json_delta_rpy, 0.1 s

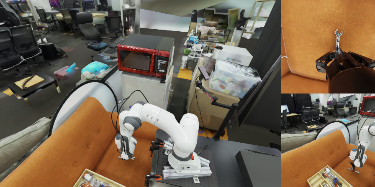R 440 -108 67, -11 -2 -99, -7 100 -1, 11. Camera 166 554 1416, 16 -77 -62, -98 -20 0

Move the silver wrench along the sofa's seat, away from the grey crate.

{"arm": {"position": {"x": 0.1, "y": 0.3, "z": -0.3}, "grip": 0.00}}
